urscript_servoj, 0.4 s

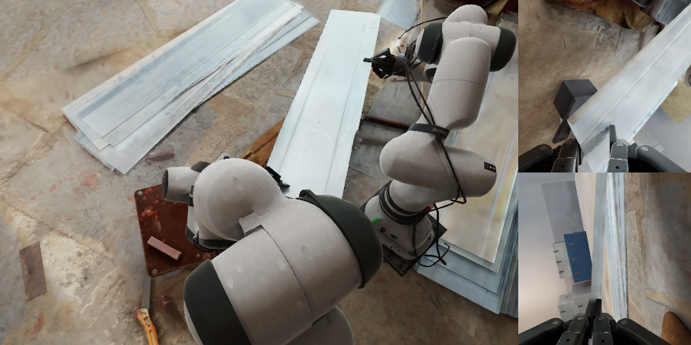R joints -55 59 -12 -91 93 93 -49, 499 -708 202, 89 40 -20, -26 8 -96, 5. L joints -12 -11 1 -161 -60 111 12, 238 6 348, -37 -75 -55, 47 -66 59, 28. Camera -11 314 1221, 35 -30 -89, -64 -77 1
servoj([-0.9615, 1.0341, -0.2117, -1.5917, 1.6227, 1.6282, -0.8598]) # right
rq_move(242) # right
servoj([-0.2100, -0.1910, 0.0172, -2.8058, -1.0435, 1.9447, 0.2162]) # left
rq_move(176) # left

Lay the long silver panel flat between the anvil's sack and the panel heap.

servoj([-0.9582, 0.9528, -0.2056, -1.6526, 1.6279, 1.6313, -0.8497]) # right
rq_move(255) # right
servoj([-0.1923, -0.1545, 0.0409, -2.7712, -1.0150, 1.8818, 0.2104]) # left
rq_move(255) # left
